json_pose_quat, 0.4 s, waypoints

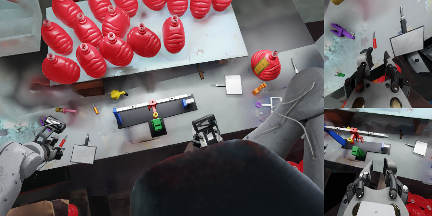R 351 -147 156, 83 14 -54, 15 -99 -3, 30. L 429 375 53, 27 -14 -95, -66 -74 -8, 28. Camera 163 35 1042, 31 -8 -95, -26 -97 0
{"right": {"position": [0.351, -0.147, 0.156], "rotation": [0.046, -0.876, -0.058, -0.476], "gripper": 0.030}, "left": {"position": [0.429, 0.375, 0.053], "rotation": [0.015, 0.921, -0.357, 0.154], "gripper": 0.028}}

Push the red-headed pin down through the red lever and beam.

{"right": {"gripper": 0.031}, "left": {"position": [0.441, 0.388, 0.047], "rotation": [0.041, 0.934, -0.331, 0.126], "gripper": 0.029}}
